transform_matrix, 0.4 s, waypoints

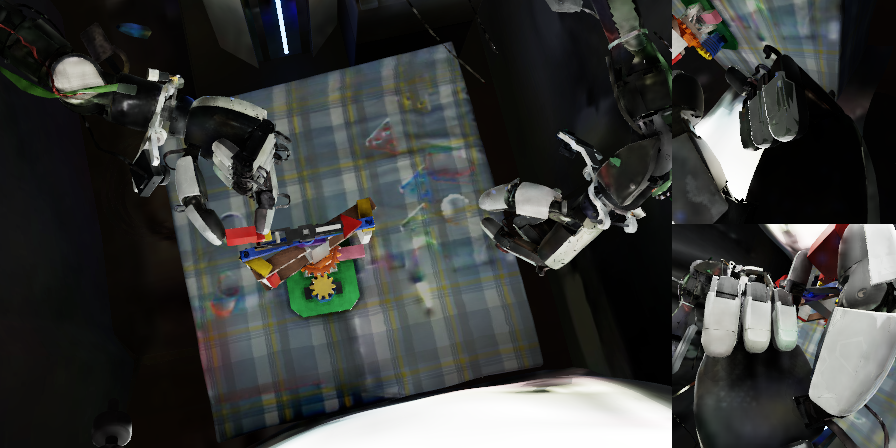R 486 -120 292, 90 -5 -44, 1 -99 14, 32, tips 39 103 72, 40 45 78, 22 77 8, 37 76 -6, 51 75 -20. L 512 194 145, -7 -99 -10, 51 5 -86, 24, tips 45 -94 67, 42 -43 69, 27 -70 9, 41 -69 -5, 55 -66 -17. Camera 666 -52 1104, -19 5 -98, 23 97 0
right matrix: 0.442 0.011 0.897 0.486 0.129 -0.990 -0.051 -0.120 0.888 0.138 -0.439 0.292; gripper: 0.032; thumb: 0.039 0.103 0.072; index: 0.040 0.045 0.078; middle: 0.022 0.077 0.008; ring: 0.037 0.076 -0.006; little: 0.051 0.075 -0.020
left matrix: -0.856 0.511 -0.071 0.512 0.112 0.050 -0.992 0.194 -0.504 -0.858 -0.100 0.145; gripper: 0.024; thumb: 0.045 -0.094 0.067; index: 0.042 -0.043 0.069; middle: 0.027 -0.070 0.009; ring: 0.041 -0.069 -0.005; little: 0.055 -0.066 -0.017

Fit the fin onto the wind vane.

right matrix: 0.442 0.009 0.897 0.487 0.127 -0.991 -0.052 -0.121 0.888 0.137 -0.439 0.287; gripper: 0.017
left matrix: -0.856 0.512 -0.069 0.512 0.111 0.052 -0.992 0.194 -0.505 -0.857 -0.101 0.145; gripper: 0.030
